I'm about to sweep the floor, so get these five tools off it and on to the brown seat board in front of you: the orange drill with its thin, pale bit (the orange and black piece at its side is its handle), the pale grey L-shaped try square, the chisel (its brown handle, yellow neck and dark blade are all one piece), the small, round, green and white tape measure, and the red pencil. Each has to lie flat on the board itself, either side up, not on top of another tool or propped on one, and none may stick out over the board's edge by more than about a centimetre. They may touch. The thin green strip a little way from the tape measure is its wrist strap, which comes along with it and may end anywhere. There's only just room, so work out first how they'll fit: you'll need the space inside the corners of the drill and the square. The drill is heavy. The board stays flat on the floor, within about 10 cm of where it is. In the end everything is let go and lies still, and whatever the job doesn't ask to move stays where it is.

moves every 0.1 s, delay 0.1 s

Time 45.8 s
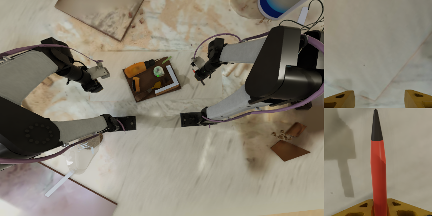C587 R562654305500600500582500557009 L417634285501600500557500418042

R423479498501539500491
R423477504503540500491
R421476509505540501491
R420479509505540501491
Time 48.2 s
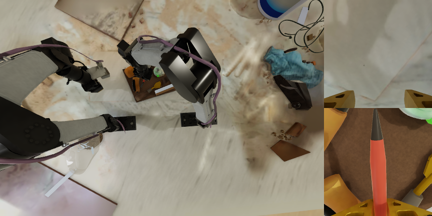C587 R479649301500600499592500461009 L417634285501600500557500418042

hold
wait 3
R500513500499499501491
R500524500498500501491
R500533499497500501491
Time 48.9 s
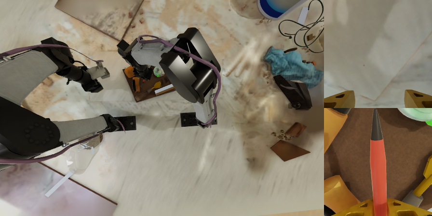C587 R479649302500600500592500461009 L417634285501600500557500418042

R502532497496500500491
R503530495496499500491
R503526496497499501491
R502526496497499501491
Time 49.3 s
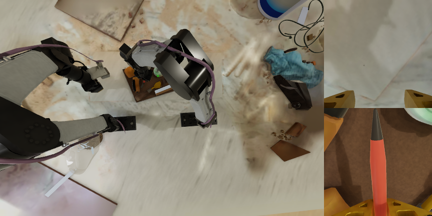C587 R479656302500600499592500461009 L417634285501600500557500418042

R503526495497499501491
R504524495497499500491
R504521495497499500491
R503520495
